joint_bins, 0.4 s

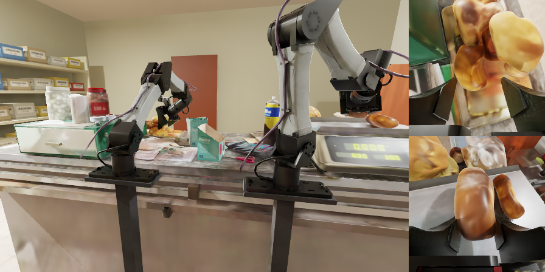R joints -56 81 44 19 -33 -18, 299 -523 177, 90 -35 -26, -33 -94 14, 53. L joints -4 140 122 -57 -55 -74, 519 313 66, 19 81 -56, 97 -23 1, 87. Camera -476 -106 243, 96 18 -22, 18 -98 0

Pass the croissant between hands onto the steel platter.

128 133 121 141 128 128 140 130 162 173 91 119 125 255
